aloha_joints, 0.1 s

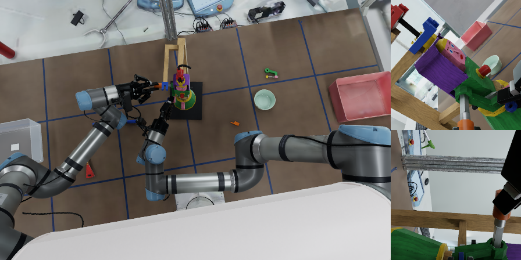R joints 12 -13 61 -160 26 63, 510 48 281, 85 -52 -4, 5 -1 100, 18. L joints -52 -126 -75 -190 -125 23, 566 105 335, 17 -92 -35, -68 15 -72, 20. Camera 155 -8 1347, 18 -3 -98, -18 -98 -1
[-0.905, -2.201, -1.313, -3.315, -2.185, 0.398, 0.23, 0.213, -0.231, 1.064, -2.800, 0.449, 1.102, 0.21]

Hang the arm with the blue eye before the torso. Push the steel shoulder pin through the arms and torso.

[-0.902, -2.202, -1.315, -3.312, -2.182, 0.400, 0.00, 0.213, -0.231, 1.064, -2.800, 0.449, 1.102, 0.00]
